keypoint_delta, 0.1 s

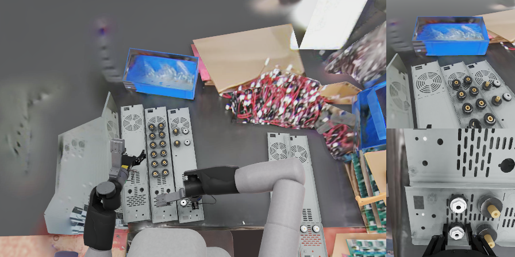R -19 1221 212, 0 100 0, -13 0 99, 28. L -263 1088 388, 12 60 79, 99 -1 -15, 70. Camera 1245, -2 91 41, 100 2 0

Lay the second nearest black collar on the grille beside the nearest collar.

R500500500502501488499501512
